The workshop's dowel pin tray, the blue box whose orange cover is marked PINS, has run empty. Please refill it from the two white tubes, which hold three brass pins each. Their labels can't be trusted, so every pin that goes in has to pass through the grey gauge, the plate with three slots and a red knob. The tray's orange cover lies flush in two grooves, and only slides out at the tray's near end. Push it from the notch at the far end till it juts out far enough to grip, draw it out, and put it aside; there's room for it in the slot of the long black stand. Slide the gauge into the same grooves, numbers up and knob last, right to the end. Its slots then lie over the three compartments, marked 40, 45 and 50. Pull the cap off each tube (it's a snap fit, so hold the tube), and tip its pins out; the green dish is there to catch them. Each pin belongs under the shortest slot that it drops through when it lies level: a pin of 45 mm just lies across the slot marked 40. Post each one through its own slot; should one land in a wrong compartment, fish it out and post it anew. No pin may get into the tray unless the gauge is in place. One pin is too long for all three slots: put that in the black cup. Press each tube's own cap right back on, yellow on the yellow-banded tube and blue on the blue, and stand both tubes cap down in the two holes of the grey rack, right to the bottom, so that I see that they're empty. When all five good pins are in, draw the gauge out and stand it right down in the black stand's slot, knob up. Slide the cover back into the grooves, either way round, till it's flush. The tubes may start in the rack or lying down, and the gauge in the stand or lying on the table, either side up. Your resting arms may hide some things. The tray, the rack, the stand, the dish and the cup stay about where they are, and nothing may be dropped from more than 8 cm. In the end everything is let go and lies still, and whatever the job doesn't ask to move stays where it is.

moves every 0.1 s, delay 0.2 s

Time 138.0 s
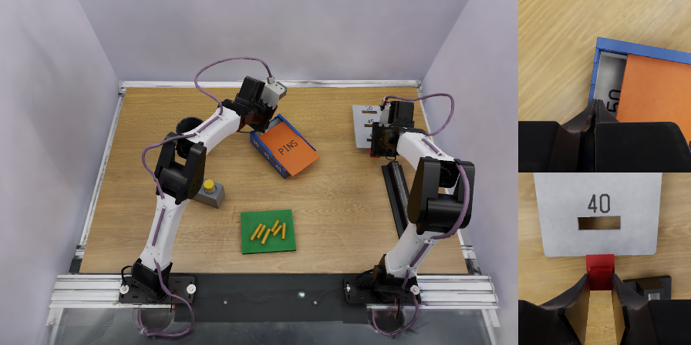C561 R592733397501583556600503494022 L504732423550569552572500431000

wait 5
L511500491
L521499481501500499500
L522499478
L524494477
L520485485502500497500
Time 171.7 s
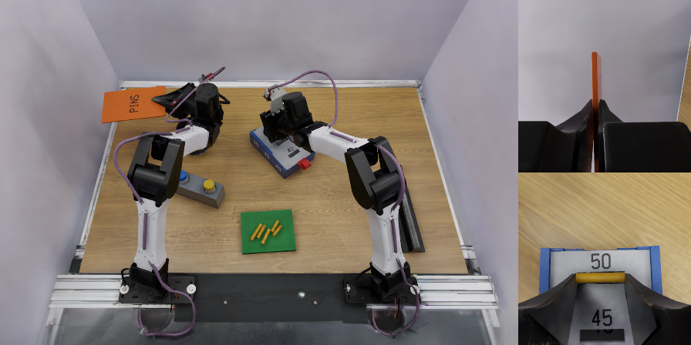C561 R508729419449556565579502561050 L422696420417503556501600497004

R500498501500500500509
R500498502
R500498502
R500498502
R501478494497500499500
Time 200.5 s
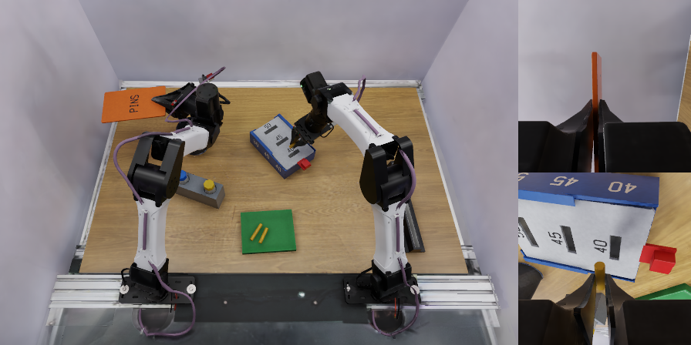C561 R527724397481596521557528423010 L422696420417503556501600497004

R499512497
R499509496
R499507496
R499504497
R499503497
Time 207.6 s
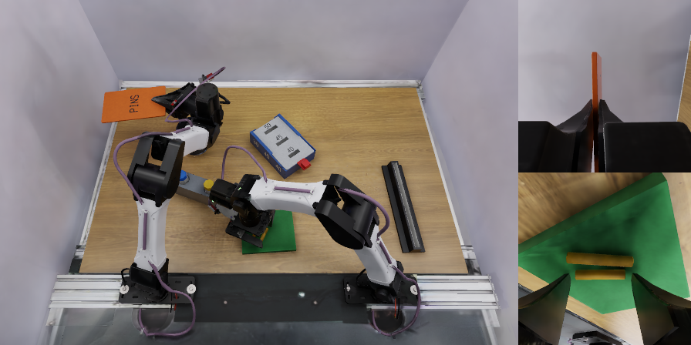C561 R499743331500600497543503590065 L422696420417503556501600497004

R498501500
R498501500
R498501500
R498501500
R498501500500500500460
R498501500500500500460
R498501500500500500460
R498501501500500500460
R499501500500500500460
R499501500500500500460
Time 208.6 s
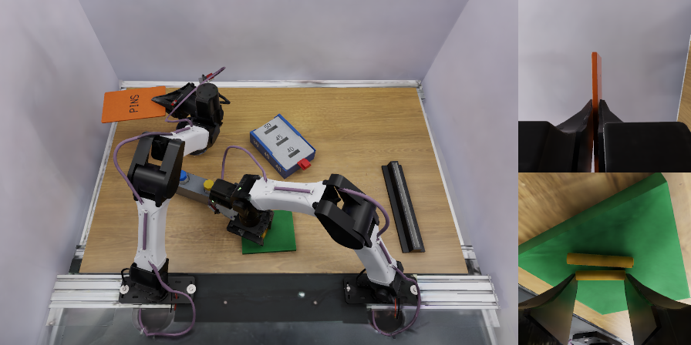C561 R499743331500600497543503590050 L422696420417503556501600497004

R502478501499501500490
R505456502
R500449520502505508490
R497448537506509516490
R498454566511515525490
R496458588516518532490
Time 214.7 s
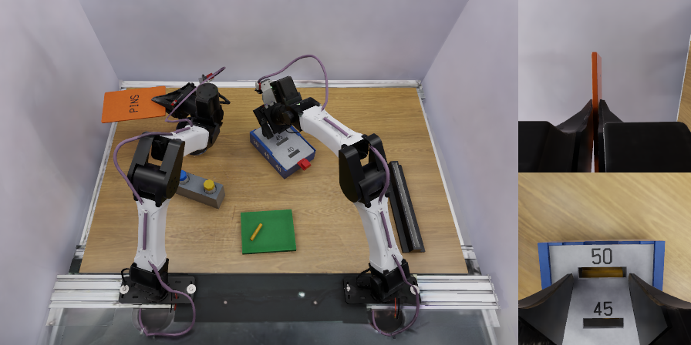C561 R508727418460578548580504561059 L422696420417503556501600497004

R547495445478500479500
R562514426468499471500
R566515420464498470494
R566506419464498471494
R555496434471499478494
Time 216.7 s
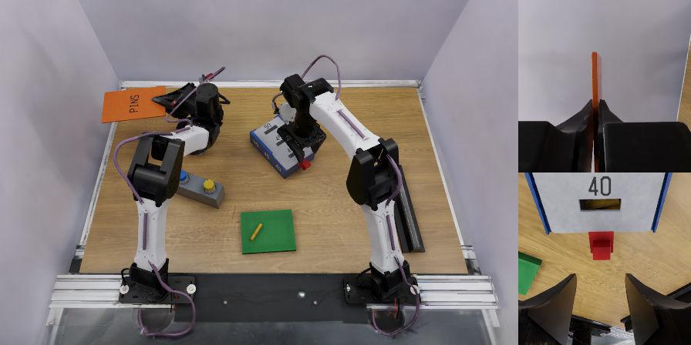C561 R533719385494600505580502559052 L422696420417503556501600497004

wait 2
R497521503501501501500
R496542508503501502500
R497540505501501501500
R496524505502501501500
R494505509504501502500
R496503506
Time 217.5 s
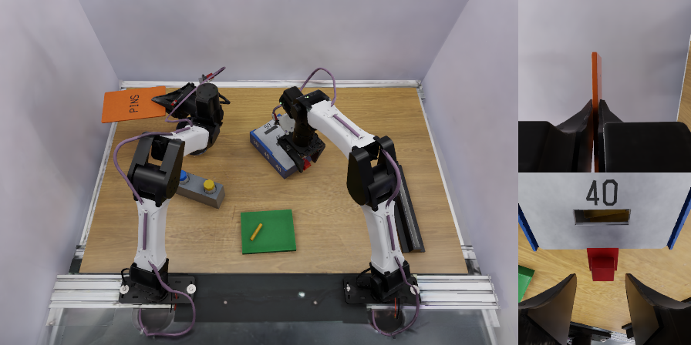C561 R533730384495600503580503560052 L422696420417503556501600497004

R498503503
R499503502
R500502501
R500502500
R500502499
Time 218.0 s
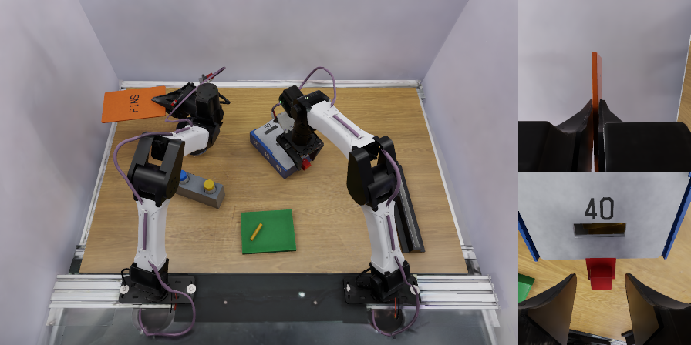C561 R532730386493600505580502560052 L422696420417503556501600497004

R500502499
R500502499499500500460
R500502499499500500460
R500502499499500500460
R500502499499500500479
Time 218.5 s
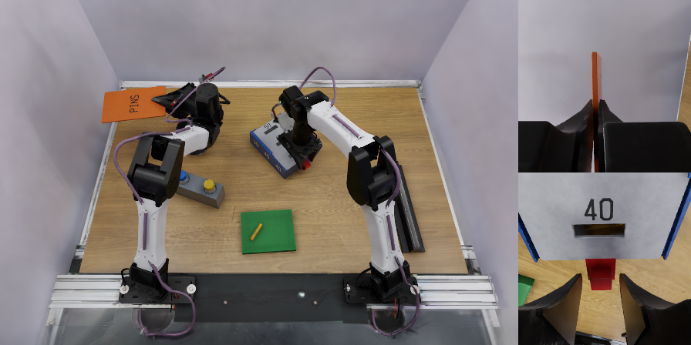C561 R532730386493600505580502559022 L422696420417503556501600497004

R500502499499500500479
R500502499499500500479
R507503490500500501490
R515505481501499501490
R522505472503499502490
R528505466502499501490
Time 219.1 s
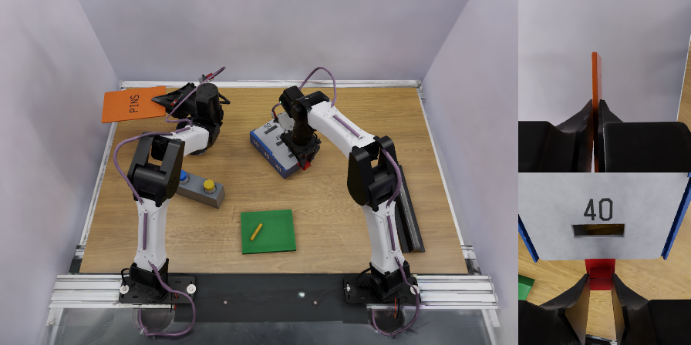C561 R533730385491599508581502559022 L422696420417503556501600497004

R528504467508498506490
R527502468513497509490
R522498476521497515490
R515494485526496519490
R510492491527496520490
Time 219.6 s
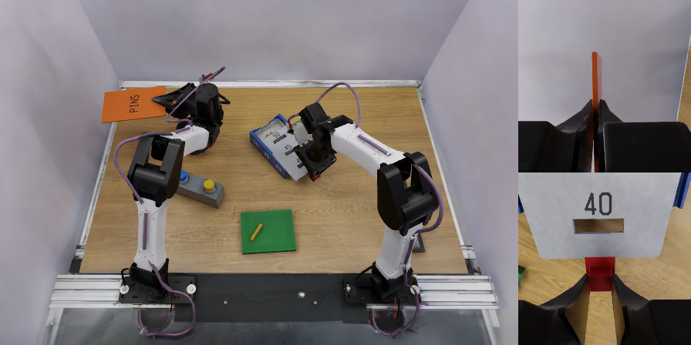C561 R542731372481596522581503559022 L422696420417503556501600497004

R511492488525496518490
R516496479517497512490
R521500471509497507490
R519501475502498502490
R513500483499498499490
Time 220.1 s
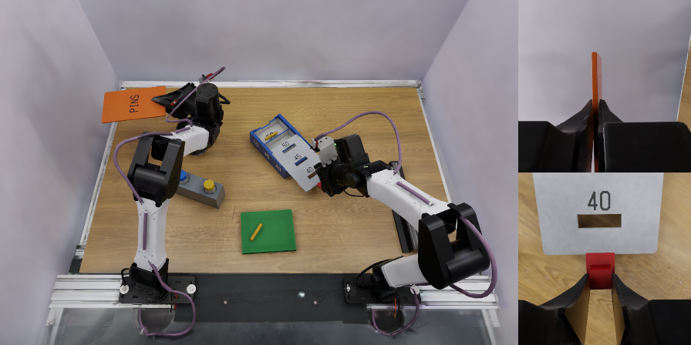C561 R550730362464582545581503559022 L422696420417503556501600497004

R505498493
R502498496
R502498497
R502498497
R502498497
R502498497
R502499497
R500499498
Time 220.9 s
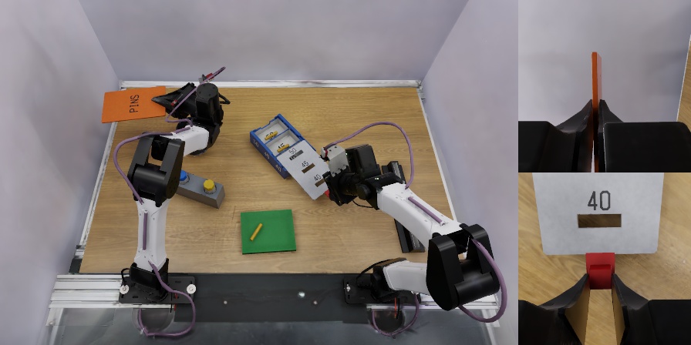C561 R553731358465582544581503559022 L422696420417503556501600497004

hold
hold
hold
R504470494494498494490
R510441487489497489490
R510419503487489475490
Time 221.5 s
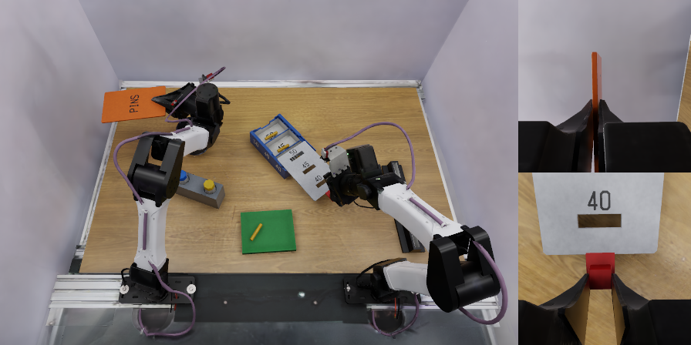C561 R554730357465584542580503560022 L422696420417503556501600497004

R507414521487481463490
R505430530489473453490
R509443530493469448490
R528449521499471447490
R541444520505473448490
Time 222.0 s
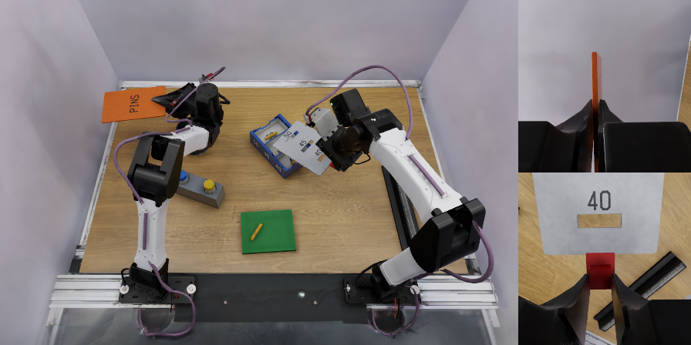C561 R551698370490595528561484578022 L422696420417503556501600497004

R564454514504480447490
R579464511502485446490
R591481501494491446490
R598491494489496447490
R598492485485498449490
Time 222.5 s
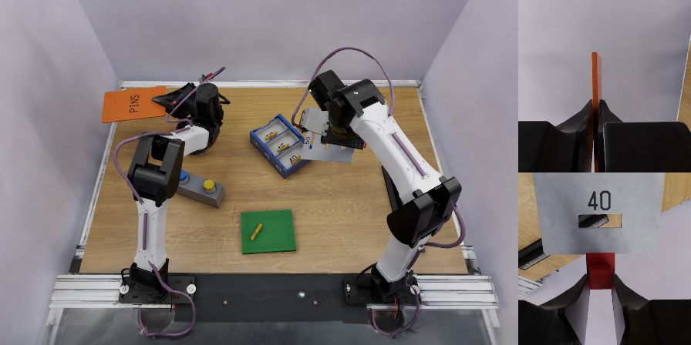C561 R568685374536589529519462591022 L422696420417503556501600497004

R592487478482498452490
R573479481482496457490
R558475486481495462490
R534477495489495474490
R517481500496497484490
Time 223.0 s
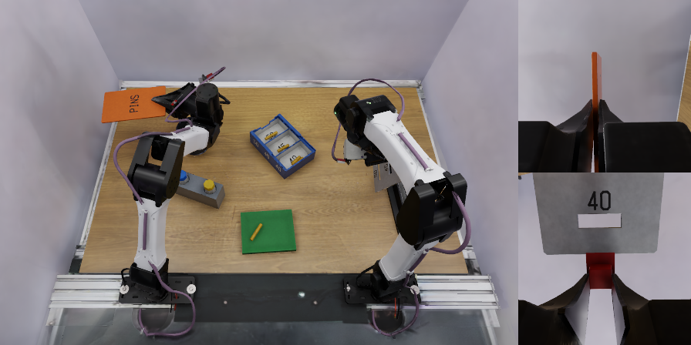C561 R599688365575566506504486599022 L422696420417503556501600497004

R506486503500497490490
R504488503502498492490
R504489503502498492490
R504488503503499492490
R504489503503499492490
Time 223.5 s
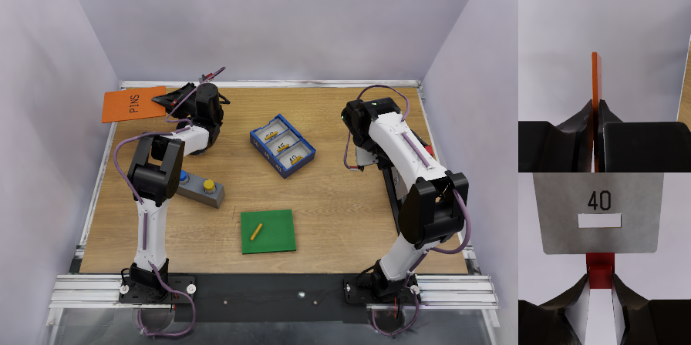C561 R602686365579561504501492600022 L422696420417503556501600497004

R504489503503499492490
R503490502503499493490
R502492502502499494490
R501495501502500496490
R500497500
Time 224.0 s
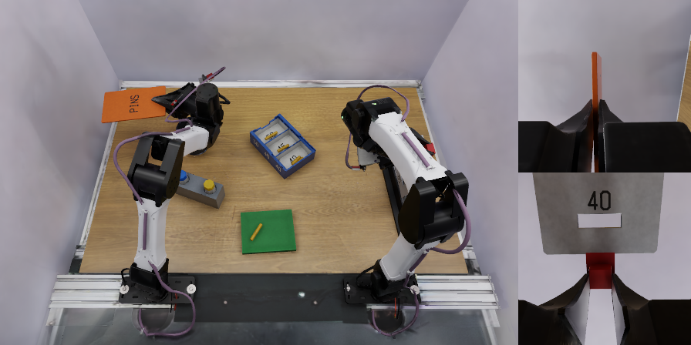C561 R603684365582557506500491600022 L422696420417503556501600497004

hold
hold
R498502500
R499502500
R499502500
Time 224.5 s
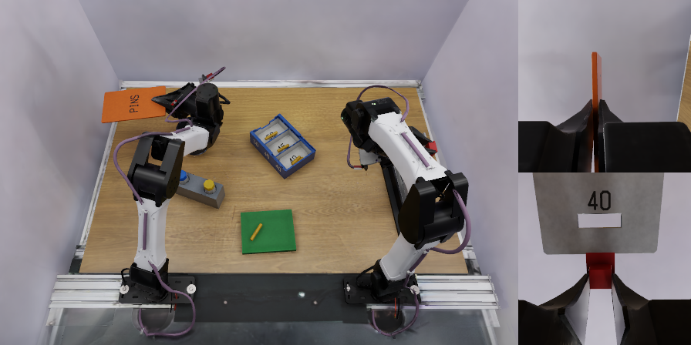C561 R604683365584555506500489599022 L422696420417503556501600497004

hold
R500502500
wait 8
R500504502498500500490
R499506503497500500490
R499509505496500500490
R500509505496500500490
R500508505497500500490
R500507505497500500490
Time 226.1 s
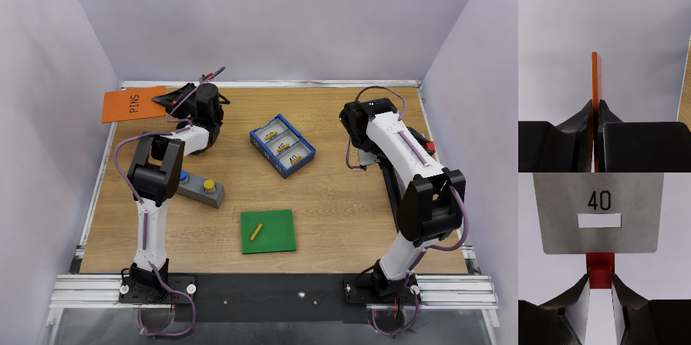C561 R603685366584554505499492600022 L422696420417503556501600497004

R500508506497500500490
R501508506497500501490
R501508507497500501490
R501508507
R501509507498501501490
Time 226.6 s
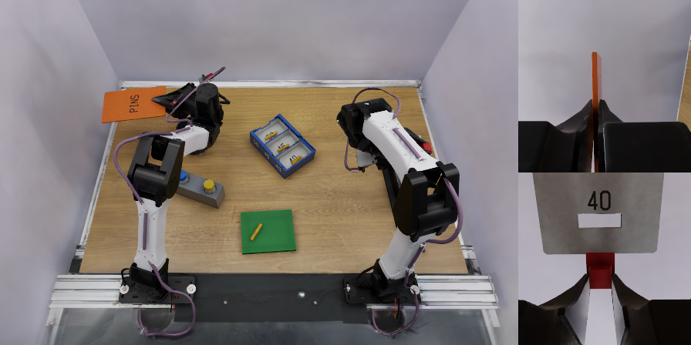C561 R603687368585553503499497600022 L422696420417503556501600497004

R501508507
R502508506498501501490
R502508505
R501510505
R501512506
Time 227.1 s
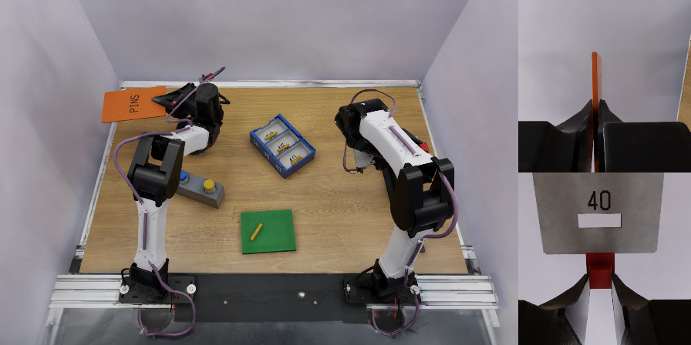C561 R603690369585553501499500600022 L422696420417503556501600497004

R501514506
R502516505
R502514503
R502513503
R501510503
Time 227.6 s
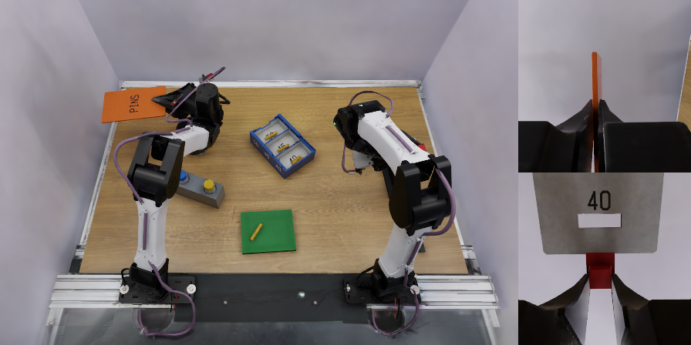C561 R602693370585553501499500600022 L422696420417503556501600497004

R502507503
R502505503
R502505503
R502505503
R502505503
R501505503
R501504502
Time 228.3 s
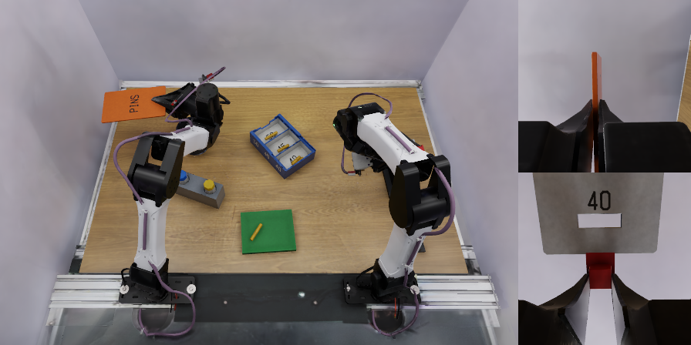C561 R602694370585553501498500600022 L422696420417503556501600497004

R500500500500500500490
hold
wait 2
R500500500500500500524 L535499493501506499497
R500500500500500500524 L571499486503512498497
R500500500500500500522 L595505479503517497497
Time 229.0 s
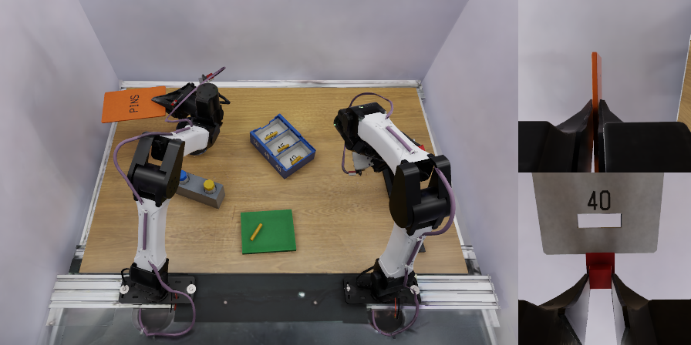C561 R603694370585553501498501600022 L422696420417503556501600497004

R500498498 L603510472504519497497
R484485496508501503500 L588511468504516496497
R467472495517503507500 L574512466504514496497
R470461501529503512500 L566514465503512496497
R478456506537502515500 L568517464502514497497
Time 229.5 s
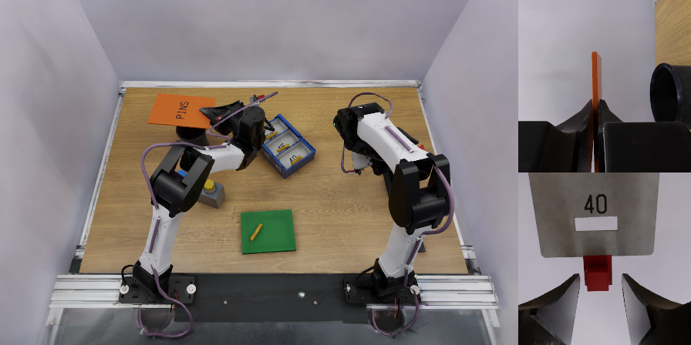C561 R601694371584554503499496600045 L463701411438504578501600496004

R496454497542503520500 L572520462501515498497
R503448491548502524500 L575525461499517500497
R502451488546502525500 L573531462498517502497
R499459488540501524500 L572535464497517504497
R496477495525500516500 L572534465497517504497
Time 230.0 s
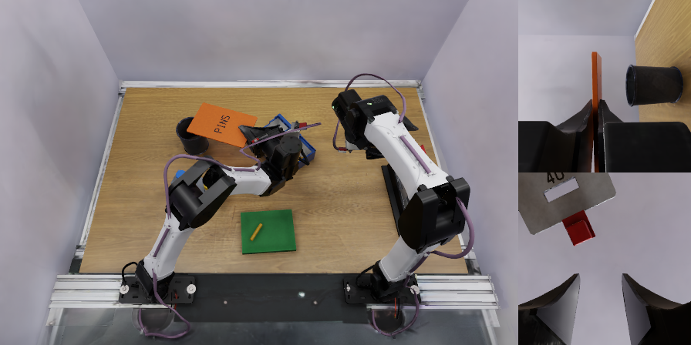C561 R596676369572562531505450587045 L492706396459504591502600496004

R496492499513500509500 L576528466498518503497
R496500502505500504500 L579521466498519502497
R497501502504500503500 L581520466498521502497
R497499502504500503500 L579523465498521503497
R498499502504501503500 L577527464498521504497
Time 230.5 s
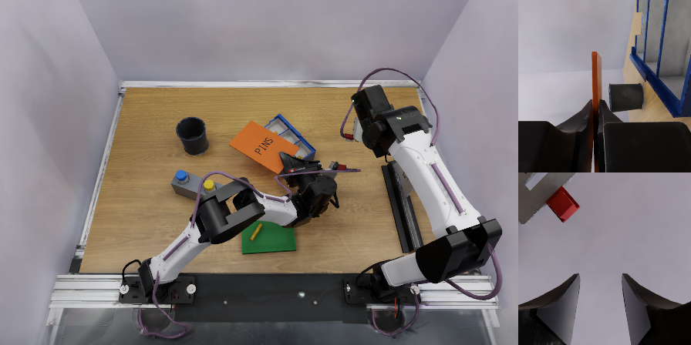C561 R597670366566562542510437577045 L522717380484506599497600494004

R498498502504501503500 L568530466498518504497
R498498502504501503500 L560531468499516504497
R498498502504501503500 L536524481499509504497
R498498501504501503500 L516519493500504503497
R499498501503500502500 L503510501
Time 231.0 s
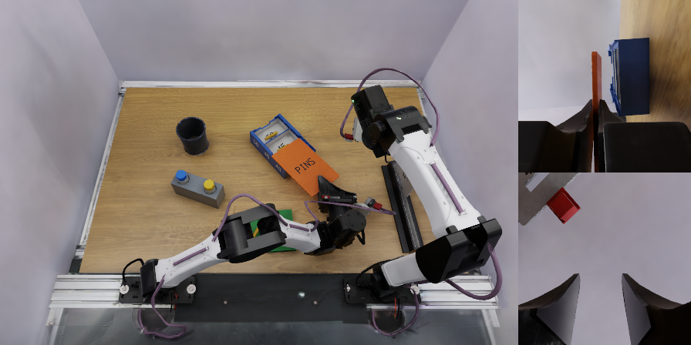C561 R596671366566562542511437577045 L547727365508507599494600493004

R499498500503500502500 L499504505
R500497500 L499502505
R500497499 L499502505
R501497498 L499502506
R501497498 L499502506
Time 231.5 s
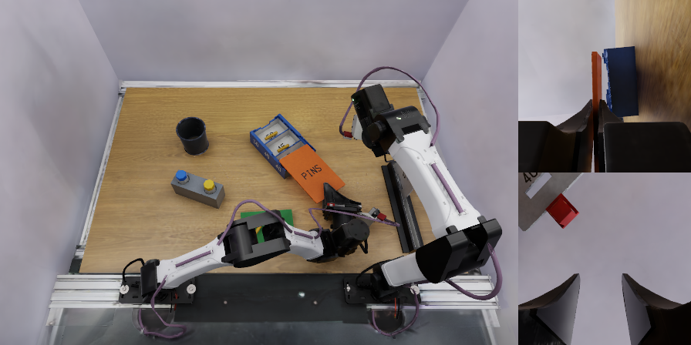C561 R596671367565563543513435575045 L548729363510508599492599493004

R501498499 L499502505
L499501504
hold
hold
hold
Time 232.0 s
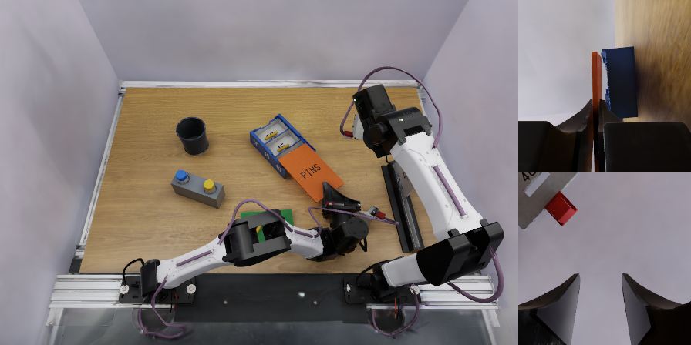C561 R596670367564563544513434574045 L548730365509507599492599494004

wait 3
L499507501
L497515503501499501497
L497514503
L497511503
L502503507
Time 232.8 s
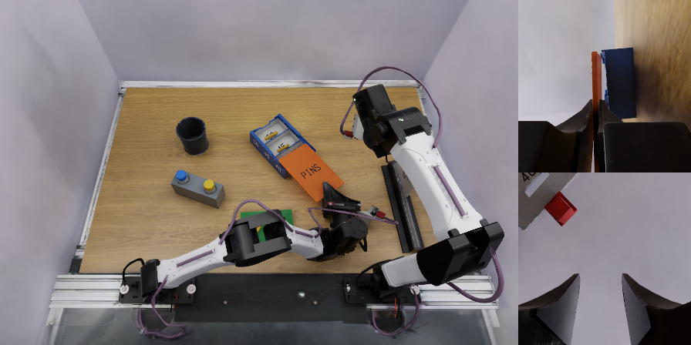C561 R596670367564562544513434574045 L548732365509507599491599494004

L506503511
L507503511
L505503509
L502503504499500503497
L502503502499501503497
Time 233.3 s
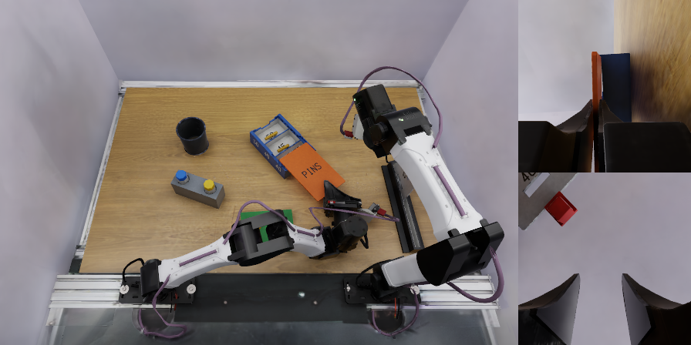C561 R596670367564562544513434574045 L550732368507505600495600495004

L500501503502501497497
L499500504505501491497
L495501506503501490497
L493502507499502491497
L487500510495502494497
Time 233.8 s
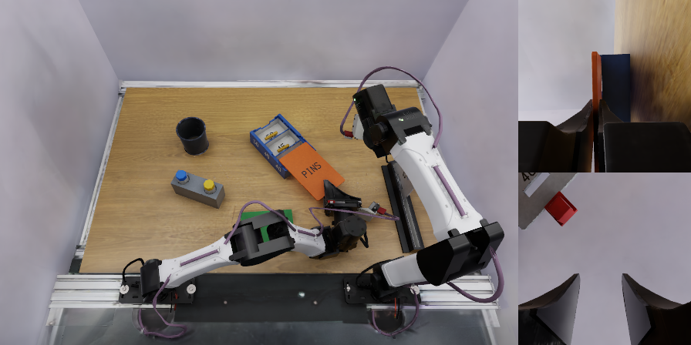C561 R596670367564562544513434574045 L550733368507502600499600498004

L482499512493502495497
L480497518495502495497
L479498523497501496497
L482501519499500498497
L485502513
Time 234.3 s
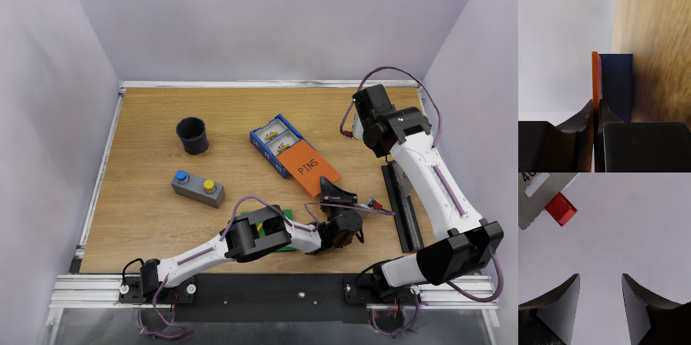C561 R596670367564563544513434574045 L545731373508505600501600495004

L489502507
L492502504
L493501503
L493501503
L493501503
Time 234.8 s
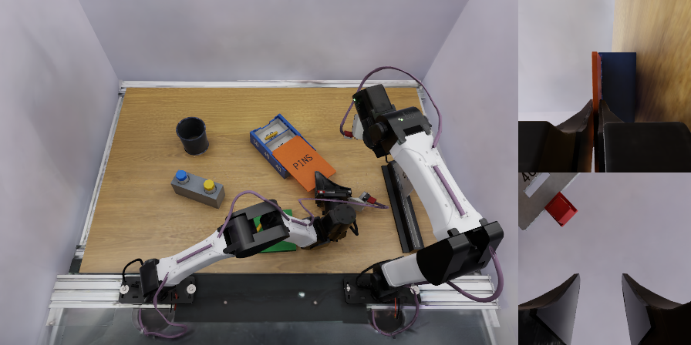C561 R596670367564563544513434574045 L543732375507505600501600495004

L493501503
L494501503
L496501503
L497502501
L499502499
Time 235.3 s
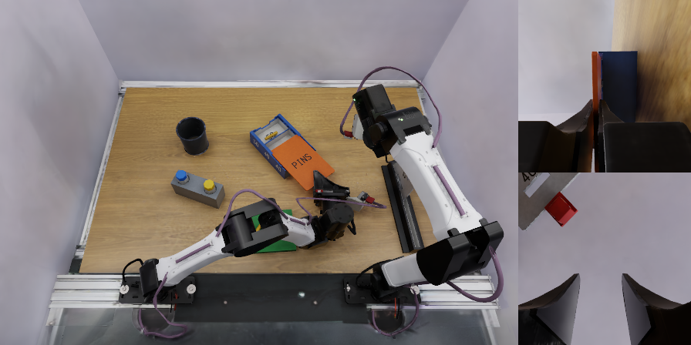C561 R596670367564563544513434574045 L542731376509505599501600494004

L500502498
L500502499
L500502499
L500502499
L500502499
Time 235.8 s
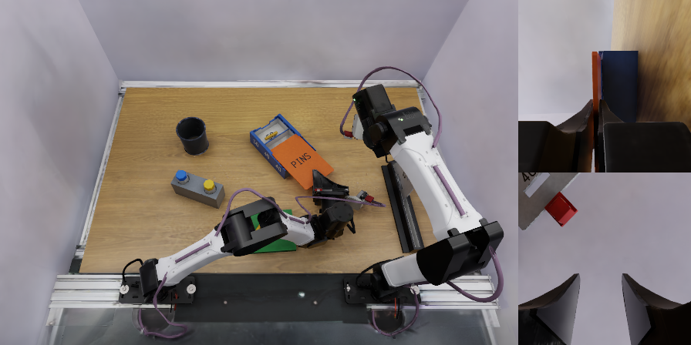C561 R596670367564563544513434574045 L542731376509506599501600494004

L501502499
L493500509501500500497
L485499519503501500497
L480499524503501500497
L477498528504500501497
L481498522503499501497
L487498514503499501497
L492498507
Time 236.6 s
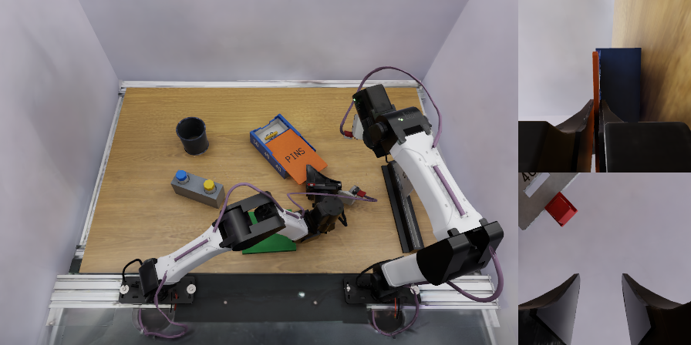C561 R596670367564563544513434574045 L536732383509505599500600495004

L495498504
L495498503501499501515
L495498503501498501515
L496497503501498501513
L500493502502499503500
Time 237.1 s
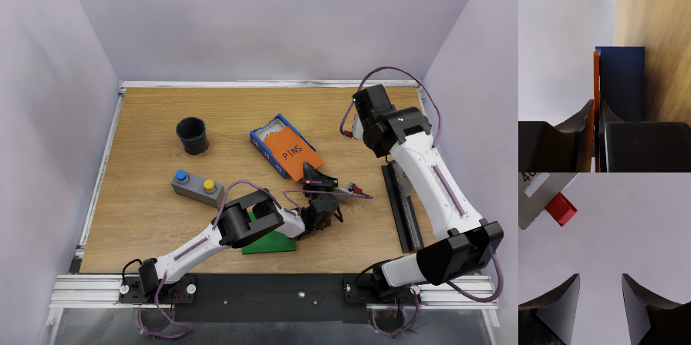C561 R596670367564563544513434574045 L534734385509505599503600495017

L503493499502500504500
L503493498502500505500
L503494498501500505500
L501495481501499504500
L500496464
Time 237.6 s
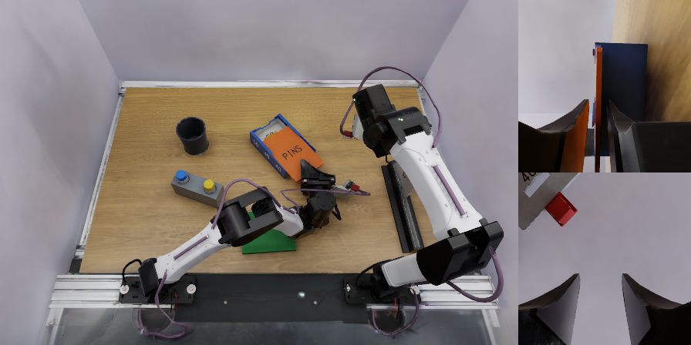C561 R596670367564563544513434574045 L533733386508504600503600496018

L498497457
L499496453
L500488459
L497487464
L497488475
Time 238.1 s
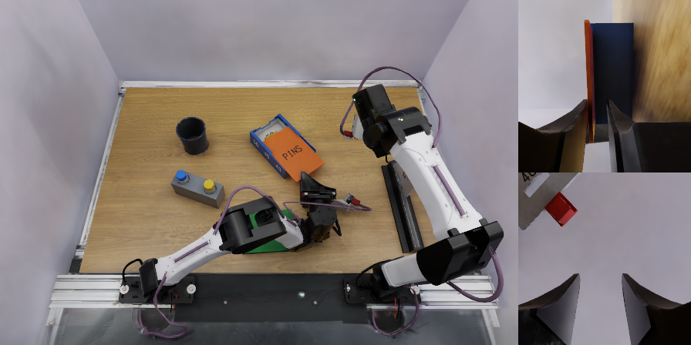C561 R596670367564563544513434574045 L533735372508504600499600496018

L498489483500499498500
L499490491
L499490495
L499491496
L499492496
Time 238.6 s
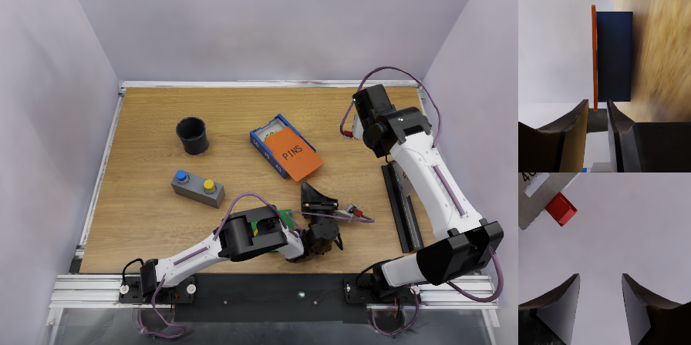C561 R596670367564563544513434574045 L533734367507503600500600497018

L500492496
L500492497
L500493497
L501496498
hold
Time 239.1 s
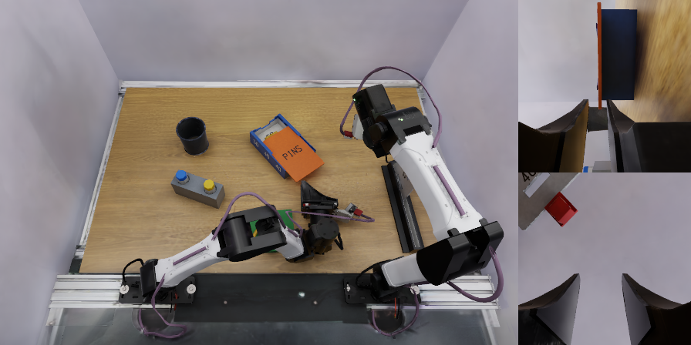C561 R596670367564563544513434574045 L533731366507503600501600497018

L500504499
L499504500
L499504500
L500503500
hold
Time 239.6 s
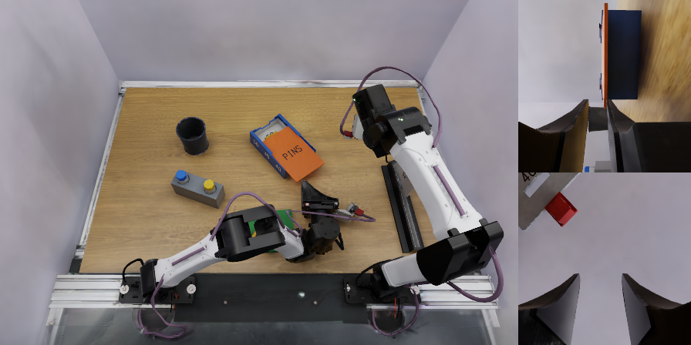C561 R596670367564563544513434574045 L533731366507503600501600497018

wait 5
L500475500499501503500
L501449501498502505500
L504444502492508506500
L510445504487514503500
L502487498470519503500
L492534490454522506500
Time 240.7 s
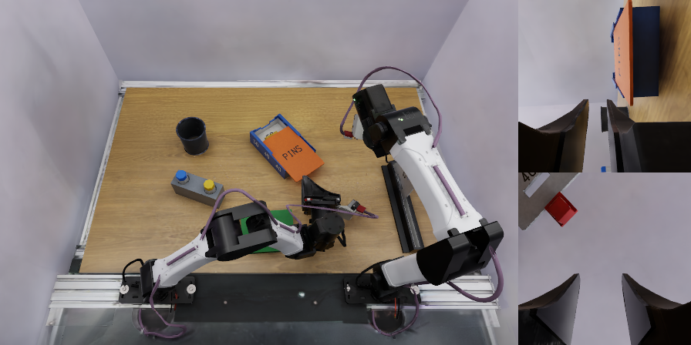C561 R596670367564563544513434574045 L533716366511507599498600493018

L477566477445519509500
L462577468440513510500
L449569456440504510506
L445555448442498509506
L441541441444493509506
